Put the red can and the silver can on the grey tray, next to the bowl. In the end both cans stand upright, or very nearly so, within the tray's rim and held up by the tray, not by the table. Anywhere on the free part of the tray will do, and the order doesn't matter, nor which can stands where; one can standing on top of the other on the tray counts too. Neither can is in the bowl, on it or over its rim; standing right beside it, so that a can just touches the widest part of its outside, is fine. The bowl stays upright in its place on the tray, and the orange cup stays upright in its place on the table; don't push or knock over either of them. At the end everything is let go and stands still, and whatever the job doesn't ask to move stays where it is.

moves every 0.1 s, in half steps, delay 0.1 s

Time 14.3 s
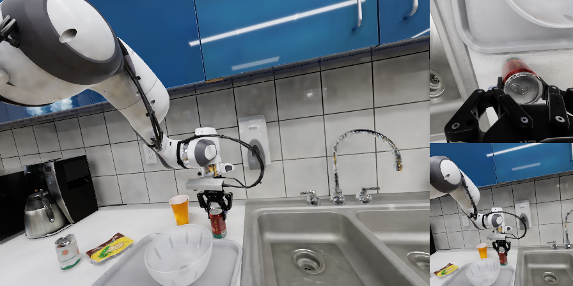C506 R491591406500600499407500538058e445469312

R500504496502500499460
R498504492500500500460
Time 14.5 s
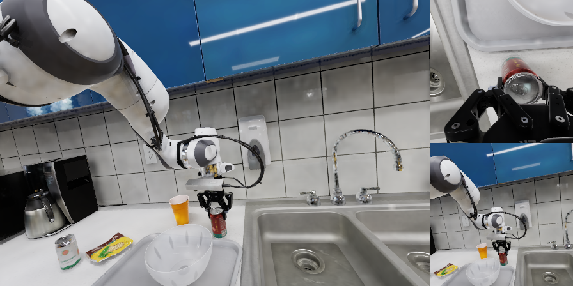C506 R491591407500600499407500538058e445469312

R498504492
R498504492
R498476492
R498448492
R473420505500492500490
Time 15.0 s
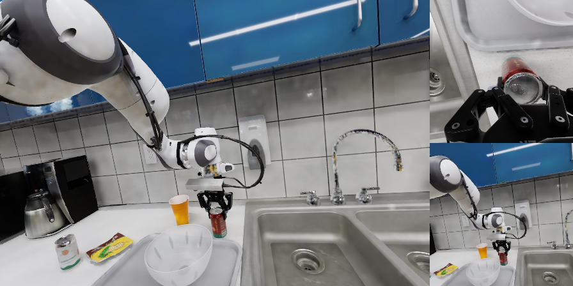C506 R491591407500600500407500538058e445469312

R447394517500484500490
R419402513498482501490
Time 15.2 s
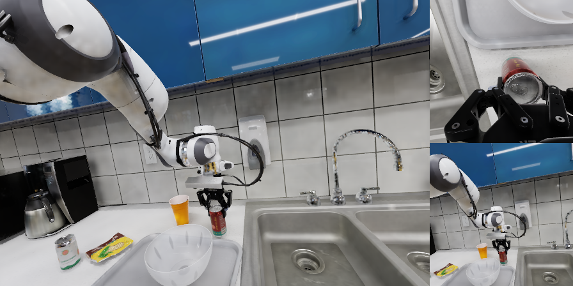C506 R489587409500600502406499535058e444467311

R405422505496480500490
R402446495493482497490
